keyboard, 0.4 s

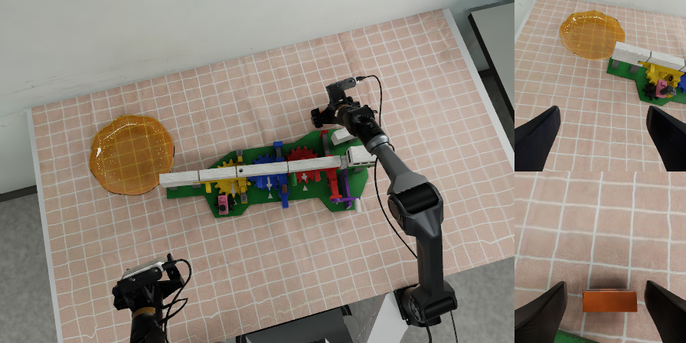R 210 1149 496, -20 86 47, 93 2 37, 78. L -233 929 27, -17 70 69, 94 -11 33, 89. Camera 1180, 0 97 26, 100 0 0

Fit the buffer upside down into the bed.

R> a1 f3 w1 x1
